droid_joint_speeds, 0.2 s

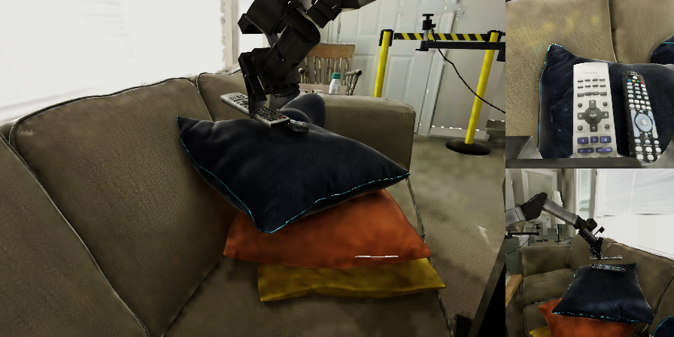R joints 24 160 136 -27 34 35, 603 192 -54, 70 -30 -65, -39 -92 2, 46. Camera 255 779 112, 49 -78 -40, -84 -54 1

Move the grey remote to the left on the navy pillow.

[0.00, 0.06, -0.01, 0.06, 0.01, 0.00, 0.97]
